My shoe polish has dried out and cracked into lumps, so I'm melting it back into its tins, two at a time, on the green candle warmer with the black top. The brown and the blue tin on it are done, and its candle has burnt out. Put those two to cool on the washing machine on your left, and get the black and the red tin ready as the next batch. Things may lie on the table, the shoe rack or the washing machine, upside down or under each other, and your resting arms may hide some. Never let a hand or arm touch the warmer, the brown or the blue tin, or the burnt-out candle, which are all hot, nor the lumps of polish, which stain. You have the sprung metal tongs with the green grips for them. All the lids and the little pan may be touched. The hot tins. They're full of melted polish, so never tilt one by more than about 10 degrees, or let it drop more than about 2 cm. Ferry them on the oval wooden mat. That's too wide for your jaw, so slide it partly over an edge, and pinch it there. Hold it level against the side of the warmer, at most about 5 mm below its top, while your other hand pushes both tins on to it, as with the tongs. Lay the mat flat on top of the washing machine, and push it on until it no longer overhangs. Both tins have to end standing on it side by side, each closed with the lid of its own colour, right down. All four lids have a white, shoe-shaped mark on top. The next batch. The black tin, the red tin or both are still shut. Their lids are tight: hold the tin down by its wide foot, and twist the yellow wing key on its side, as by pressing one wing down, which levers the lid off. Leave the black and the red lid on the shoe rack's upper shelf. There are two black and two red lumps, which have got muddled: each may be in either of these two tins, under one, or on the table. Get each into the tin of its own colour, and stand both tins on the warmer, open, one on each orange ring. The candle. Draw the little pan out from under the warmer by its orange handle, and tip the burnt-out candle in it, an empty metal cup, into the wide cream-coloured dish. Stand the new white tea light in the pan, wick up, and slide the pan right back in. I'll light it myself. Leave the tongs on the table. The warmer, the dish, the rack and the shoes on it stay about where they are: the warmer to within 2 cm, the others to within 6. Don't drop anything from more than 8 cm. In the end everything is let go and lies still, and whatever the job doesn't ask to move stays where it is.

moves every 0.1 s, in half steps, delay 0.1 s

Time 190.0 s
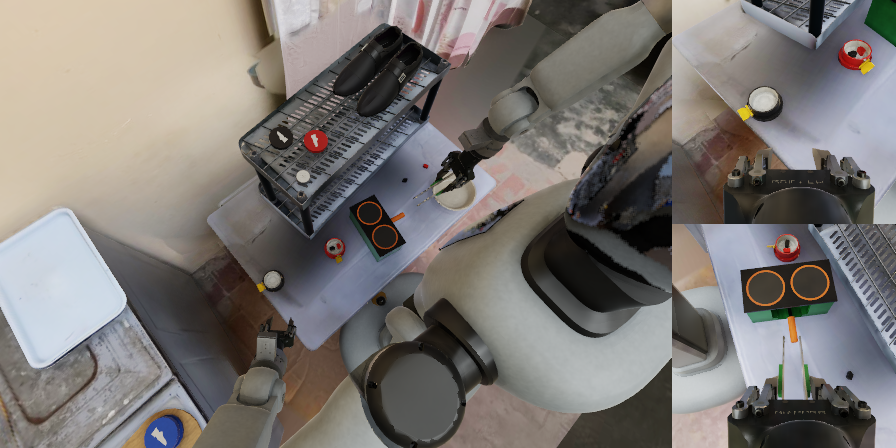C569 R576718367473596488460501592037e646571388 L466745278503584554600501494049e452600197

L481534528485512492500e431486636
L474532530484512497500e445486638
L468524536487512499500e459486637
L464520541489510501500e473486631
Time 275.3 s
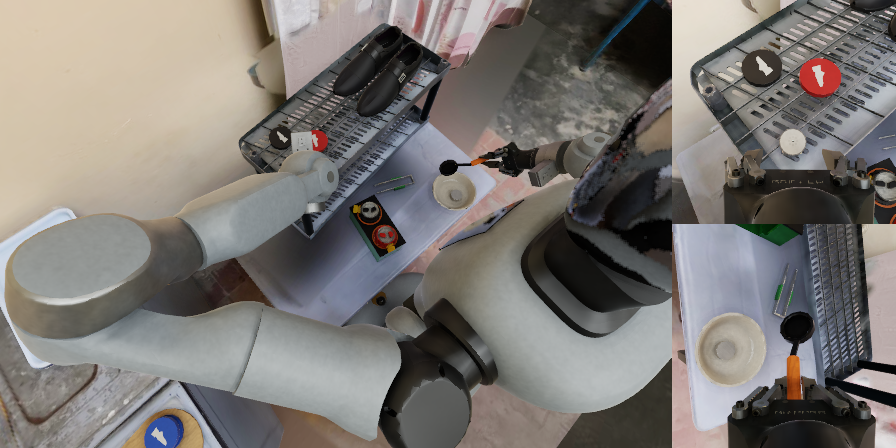C569 R607713387459579545452439563017e693617292 L481689360487587548599507514072e444570265

R492512491490500502490e509492526
R495518488486498504490e511486536
R493526478482498505490e513480546
R493528478478500504490e515478559
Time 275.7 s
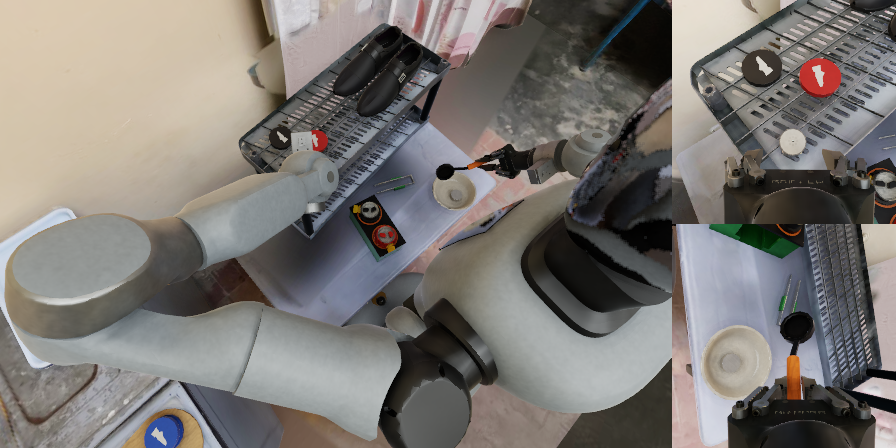C569 R605715385456581537453443568017e695615299 L481689360487587548599507514072e444570265

R490530472473500506490e513476570
R490530472471500506490e511474579
R489532470469500505490e507472586
R488530468468502504490e502472592
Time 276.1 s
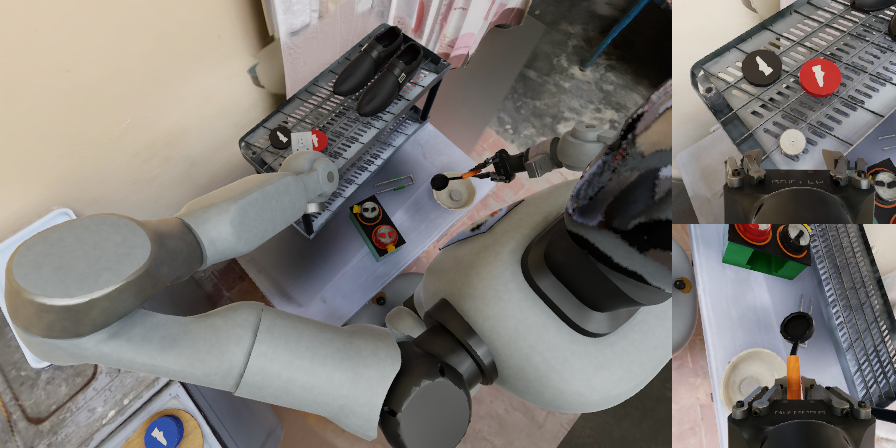C569 R601721379451585520457456579017e696610314 L481689360487587548599507514072e444570265

R486530467465504504490e497472598
R487528470463504502490e490474603
R485526471463504500490e481476606
R483522474463506500490e474478605
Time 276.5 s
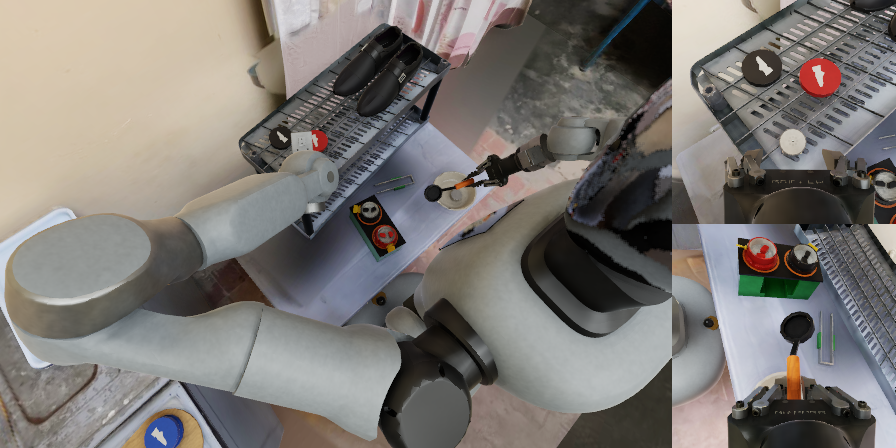C569 R596725372448586499462478590017e694605334 L481689360487587548599507514072e444570265

R480520477464506498490e468480603
R479520479466506497490e461484602
R473518482469508496490e455486596
R473516485470510495490e451490590
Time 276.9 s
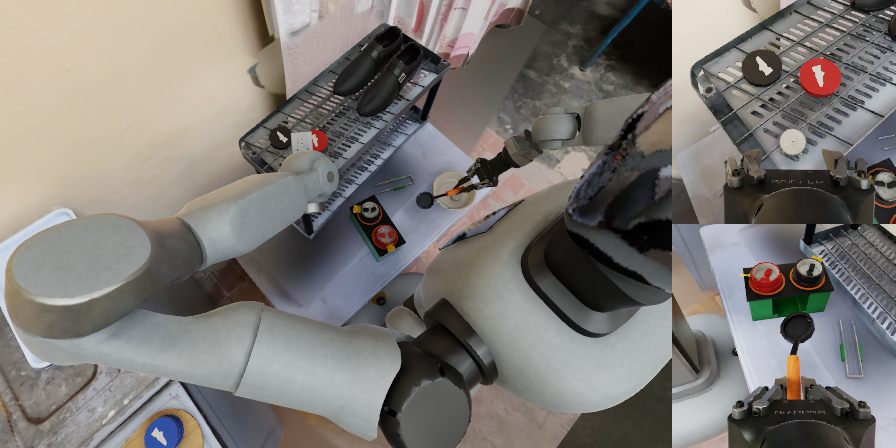C569 R590728368448583481468501595017e687602354 L481689360487587548599507514072e444570265

R472514486470510495490e447492584
R468514491473508495490e446496577
R467514492477508496490e448500569
R468512494480508496490e449500559
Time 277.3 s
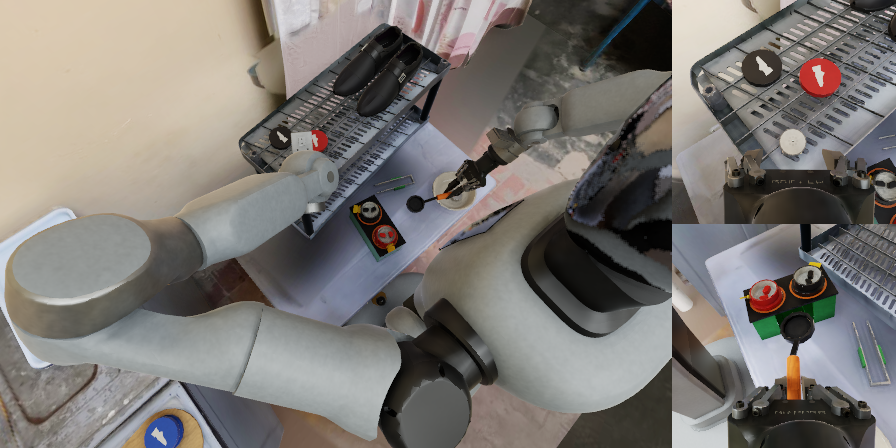C569 R582730364448579468475522594017e677601369 L481689360487587548599507514072e444570265

R470508498483506495490e454500550
R472506499486506495490e457502542
R479508497488506495490e467502532
R486508498491504498490e475502523
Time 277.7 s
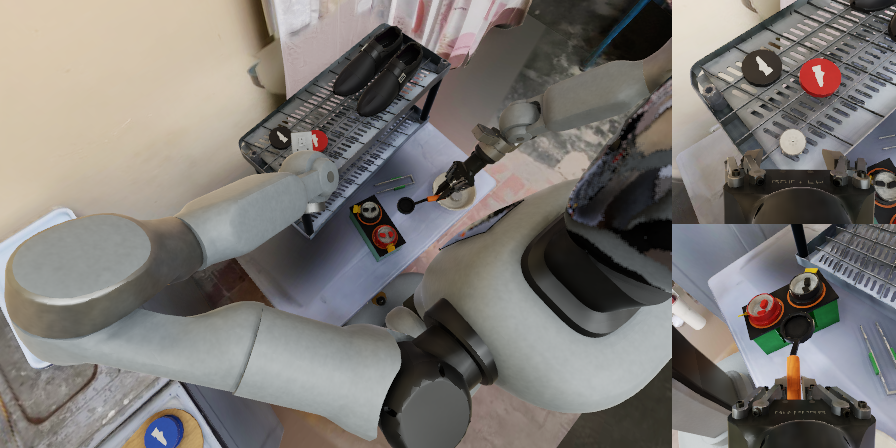C569 R576731364448577462481533593017e669601378 L481689360487587548599507514072e444570265

R492506501e485502514
Re493500505
hold
hold
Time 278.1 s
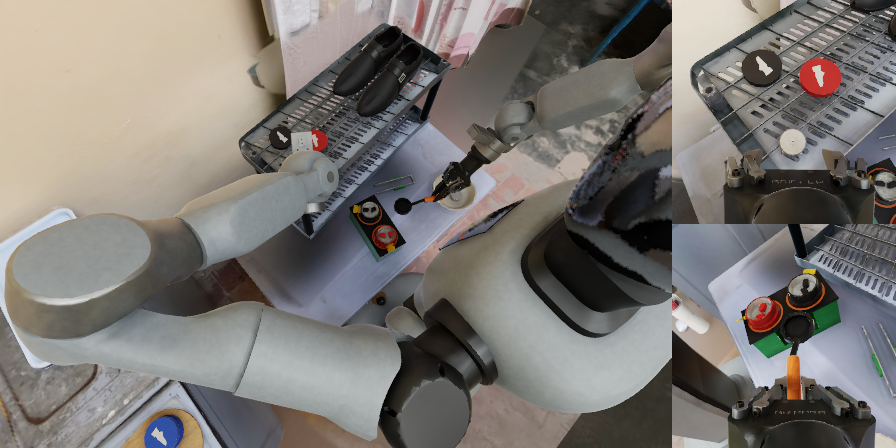C569 R575732364448576461482534592017e666601380 L481689360487587548599507514072e444570265

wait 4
L500506503500500500486
L499512507500500500486
L499512507500500500490
L496510507
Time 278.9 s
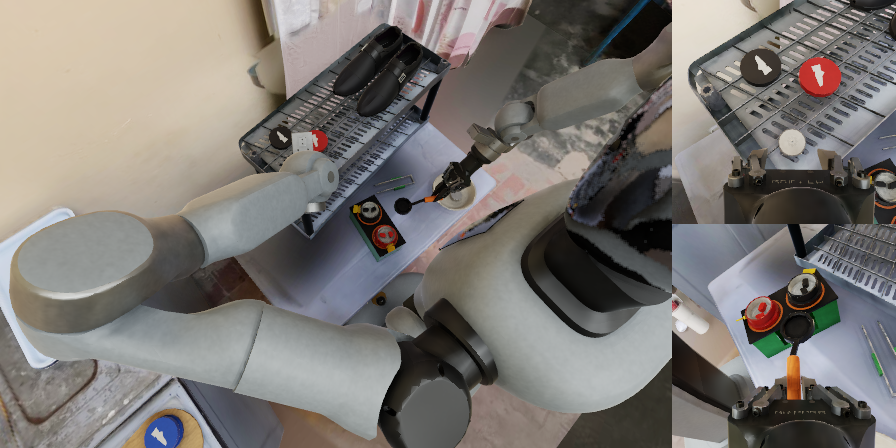C569 R575732364448576461482534592017e666601380 L481691360487587548599507514059e444571266

L498510506
L498510506
L498510506
L498510506
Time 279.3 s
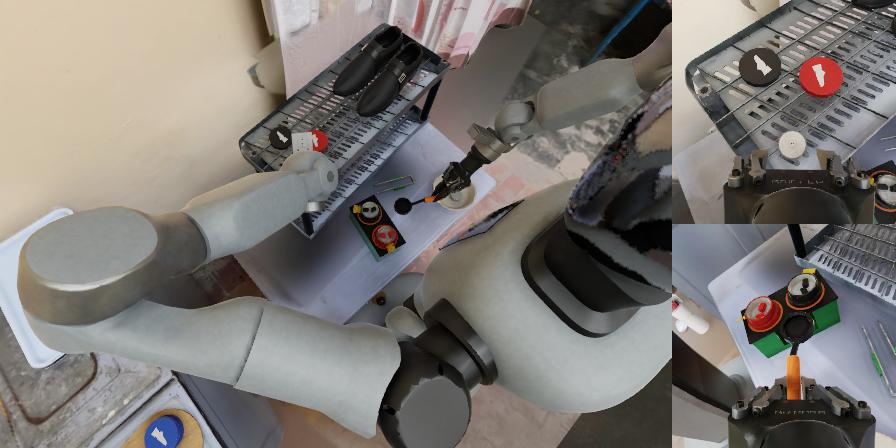C569 R575732364448576461482534592017e666601380 L480692362488587548599507514059e444572268

L498510506
L499510504
L498508506
L499508504
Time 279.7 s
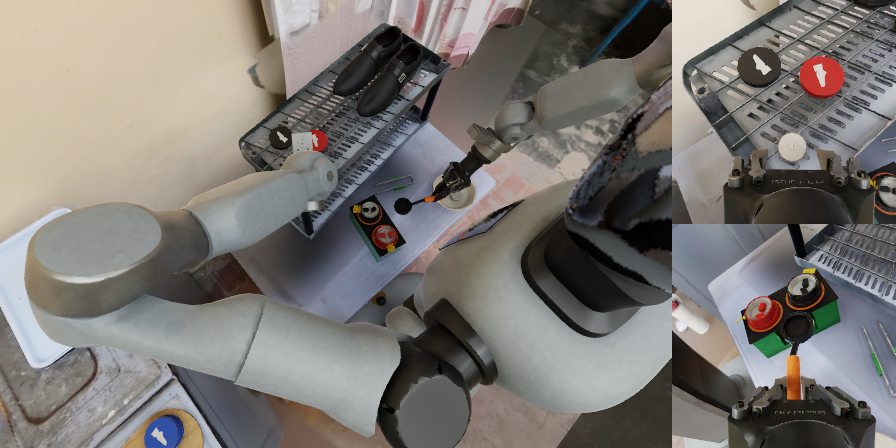C569 R575732364448576461482534592017e666601380 L480694363488587548599507514059e444573269

L499508504
L499508504
L498508506
L498508506
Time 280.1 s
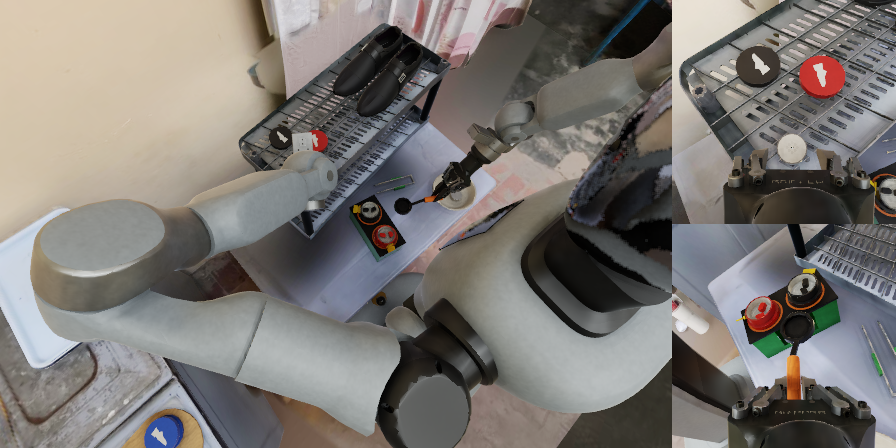C569 R575732364448576461482534592017e666601380 L480695364487587548599507514059e445574270

L497508503
L499506502500500500468
L499504502500500500468
L500502500500500500478
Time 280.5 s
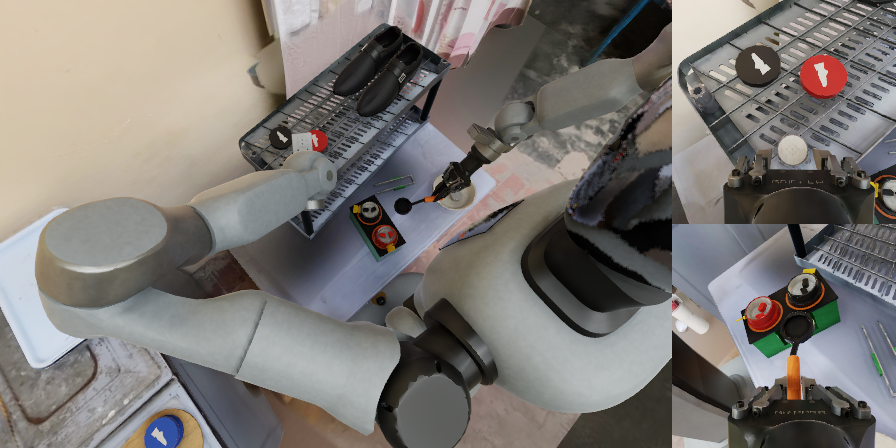C569 R575732364448576461482534592017e666601380 L480696364487587548599507514044e445574271

L500500500500500500490
L500500500500500500490
L500502500500500500490
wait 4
L514482499500504500490e502488494
L549434495500518497490e510454482
L591382484497532497490e523418464
